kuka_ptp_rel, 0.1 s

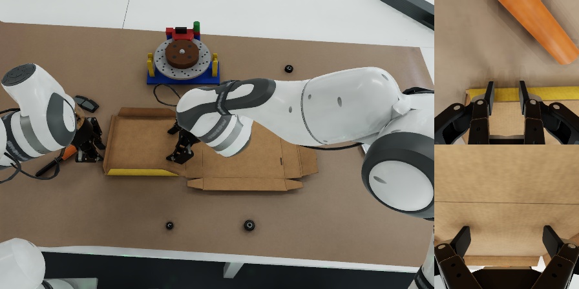R joints 23 32 26 -112 60 161 74, 439 140 8, -3 64 -77, -100 -6 -1, 87. L joints 34 -14 -48 -155 -35 145 -72, 396 332 24, 2 -17 -98, 100 2 2, 35. Camera -9 7 837, 49 -1 -87, 4 -100 4

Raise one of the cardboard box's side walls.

R: GRIP(87.0)
L: PTP_REL {A1 -0.03, A2 -0.03, A3 -0.15, A4 -0.06, A5 -0.12, A6 0.06, A7 -0.05}
L: GRIP(34.9)
